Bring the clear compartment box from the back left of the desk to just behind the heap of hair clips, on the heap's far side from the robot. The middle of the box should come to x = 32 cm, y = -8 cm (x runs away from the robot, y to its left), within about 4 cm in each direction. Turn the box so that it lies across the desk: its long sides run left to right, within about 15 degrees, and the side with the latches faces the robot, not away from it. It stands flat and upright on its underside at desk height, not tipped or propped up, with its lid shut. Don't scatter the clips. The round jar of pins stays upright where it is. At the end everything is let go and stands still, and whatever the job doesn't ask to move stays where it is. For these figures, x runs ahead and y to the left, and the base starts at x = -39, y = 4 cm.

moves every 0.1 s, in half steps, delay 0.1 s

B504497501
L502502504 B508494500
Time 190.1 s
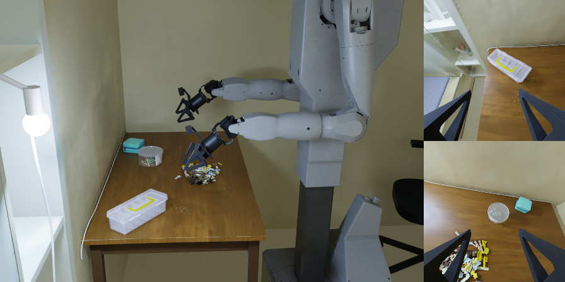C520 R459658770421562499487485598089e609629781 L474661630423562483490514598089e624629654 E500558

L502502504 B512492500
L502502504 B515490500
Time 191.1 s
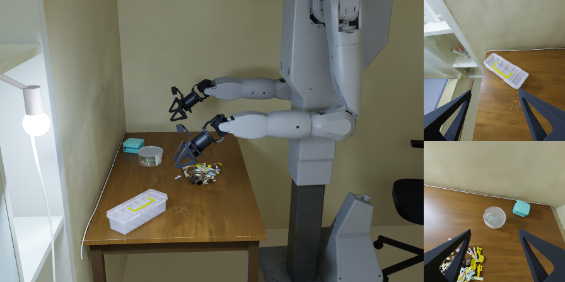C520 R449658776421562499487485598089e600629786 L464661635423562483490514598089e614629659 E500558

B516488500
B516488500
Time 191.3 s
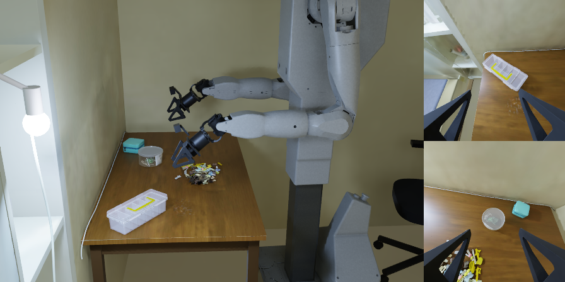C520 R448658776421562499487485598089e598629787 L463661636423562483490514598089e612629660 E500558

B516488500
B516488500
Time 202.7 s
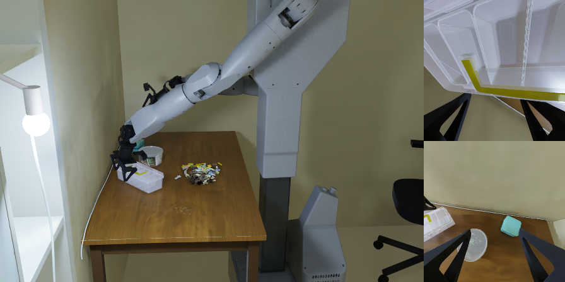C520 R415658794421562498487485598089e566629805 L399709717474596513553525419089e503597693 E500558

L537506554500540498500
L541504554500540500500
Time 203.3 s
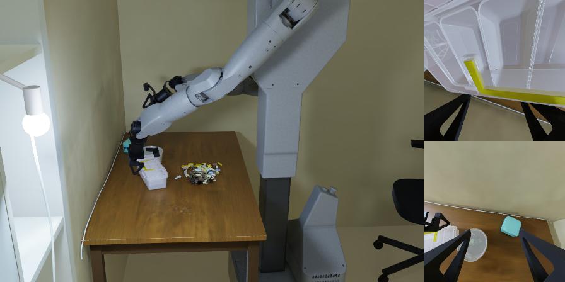C520 R415658794421562498487485598089e566629805 L411710738482596523515526405089e507601688 E500558

L508496501498512502500
L508496501500510502500
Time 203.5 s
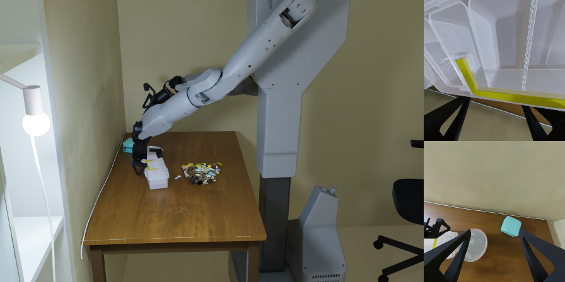C520 R415658794421562498487485598089e566629805 L414711739484596524508525404089e507602686 E500558

L514498503500512500500
L514500503500514500500
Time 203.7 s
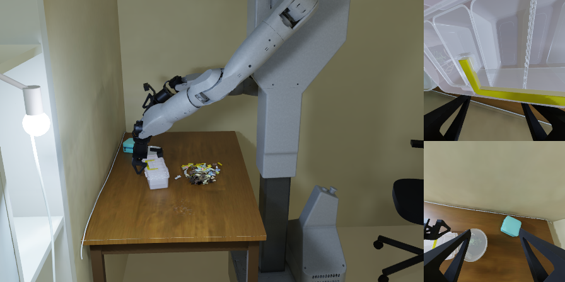C520 R415658794421562498487485598089e566629805 L416710740485596525504526403089e507602684 E500558

L510500501498512500500
L510500499498510500500
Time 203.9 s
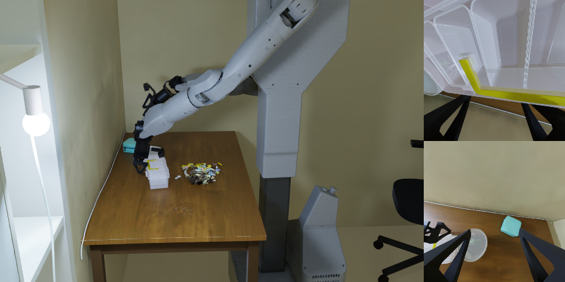C520 R415658794421562498487485598089e566629805 L417710741486596526500526403089e508602684 E500558

L510500499498508500500
L510500499500508500500
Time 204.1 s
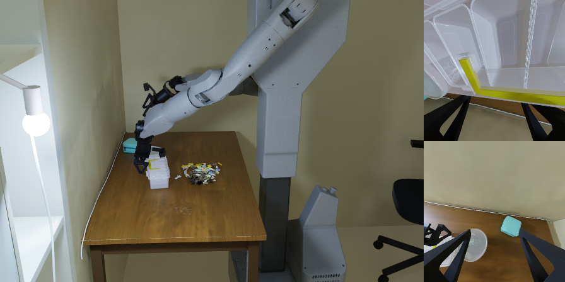C520 R415658794421562498487485598089e566629805 L418710742487596526497525403089e508602683 E500558

L508500497500508500500e492492483
L505500492e491490485
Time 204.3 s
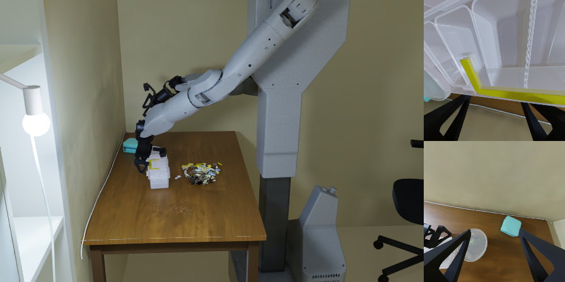C520 R415658794421562498487485598089e566629805 L419710743488596527494526404089e508602683 E500558

L495498489
L491498487
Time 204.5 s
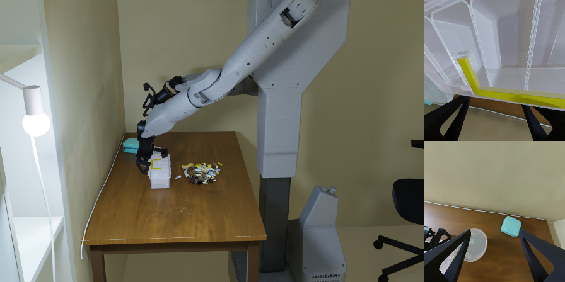C520 R415658794421562498487485598089e566629805 L421711744489596527493526404089e507601682 E500558

L491496489
L491496491
L491496491
L493496493
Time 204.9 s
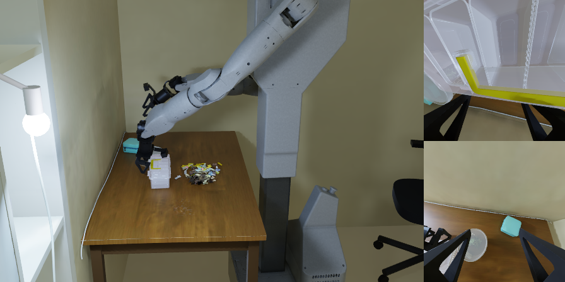C520 R415658794421562498487485598089e566629805 L420710743488596527493526404089e507601681 E500558

L497498494
hold
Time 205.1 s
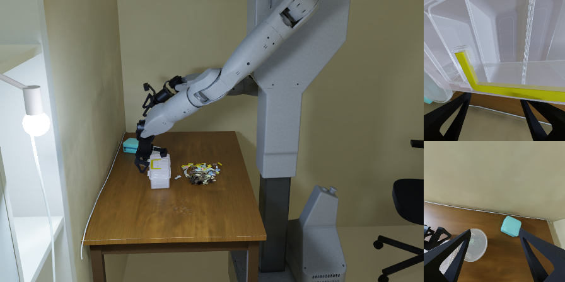C520 R415658794421562498487485598089e566629805 L420710743488596527493526404089e507601681 E500558

hold
hold
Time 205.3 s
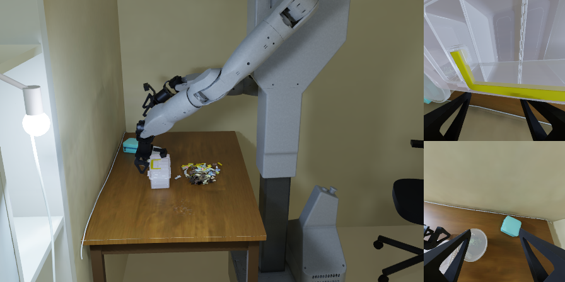C520 R415658794421562498487485598089e566629805 L420710742488596526493526404089e507601681 E500558

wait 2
L482492502
L464482500498502502500
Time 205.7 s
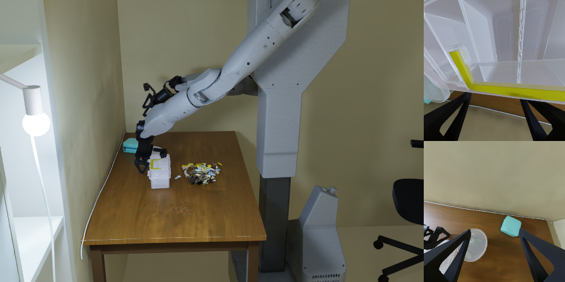C520 R415658794421562498487485598089e566629805 L420710742488596526493526404089e506601681 E500558

L456442496
L461404510
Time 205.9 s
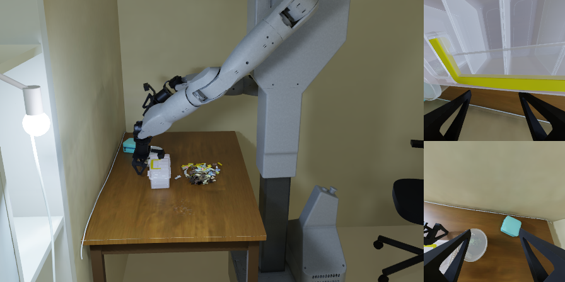C520 R415658794421562498487485598089e566629805 L416709738488596523494523403089e505599681 E500558

L478380516
L488380497
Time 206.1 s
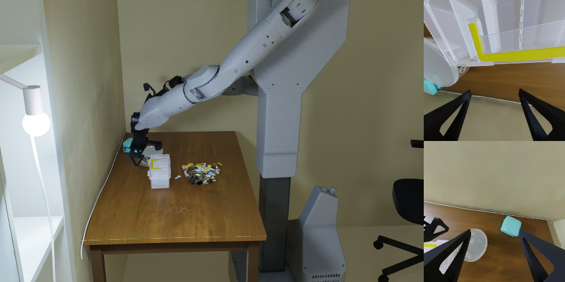C520 R415658794421562498487485598089e566629805 L414698744488596525492524403089e504598678 E500558

L496434480e490476437
L500484482e489482471
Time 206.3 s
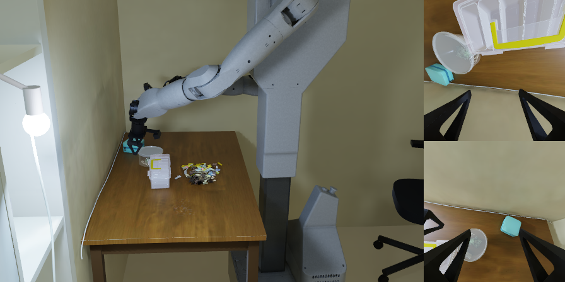C520 R415658794421562498487485598089e566629805 L413686743488596526492526404089e502595670 E500558

L497502488
hold
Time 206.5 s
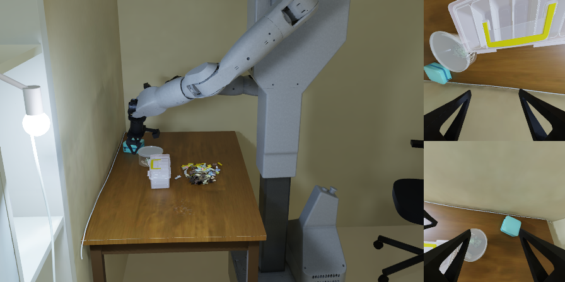C520 R415658794421562498487485598089e566629805 L412686740488596524492524403089e502594668 E500558

L502500504
L501500506
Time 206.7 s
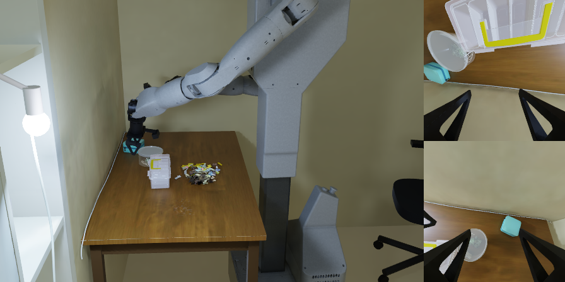C520 R415658794421562498487485598089e566629805 L412687739488596524492523403089e502594667 E500558

L501500506
L502500504
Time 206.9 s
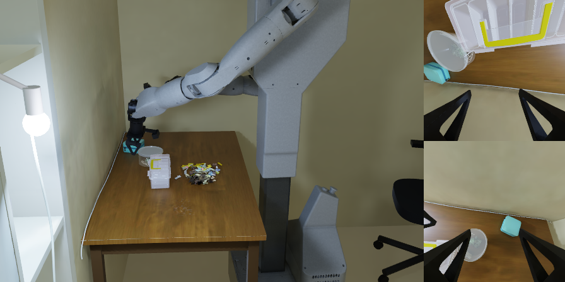C520 R415658794421562498487485598089e566629805 L412687740488596524492523403089e502594668 E500558

hold
hold
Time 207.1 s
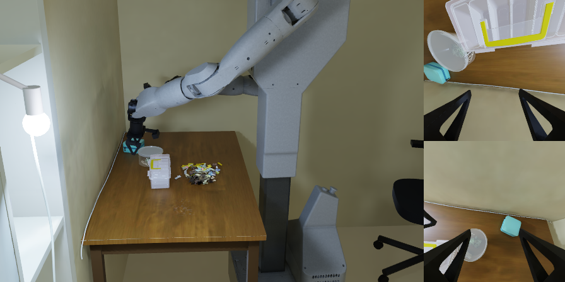C520 R415658794421562498487485598089e566629805 L412686740488596524492523403089e502594668 E500558

hold
hold
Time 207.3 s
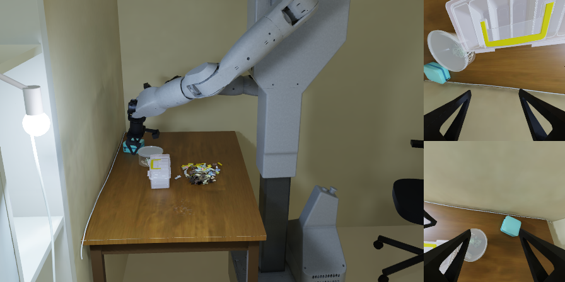C520 R415658794421562498487485598089e566629805 L412686740488596524492523403089e502594668 E500558

hold
hold
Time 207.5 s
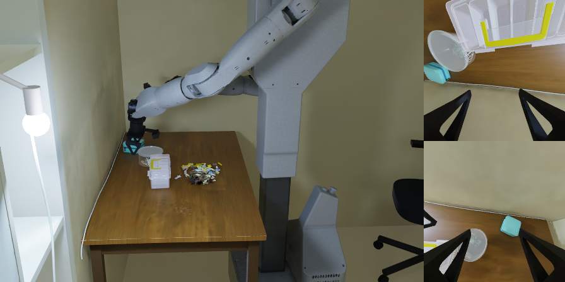C520 R415658794421562498487485598089e566629805 L412686740487596524492524403089e502594668 E500558

hold
hold
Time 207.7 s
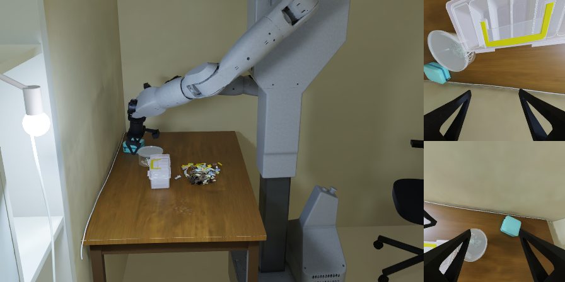C520 R415658794421562498487485598089e566629805 L412686740487596524492524403089e502594668 E500558

done
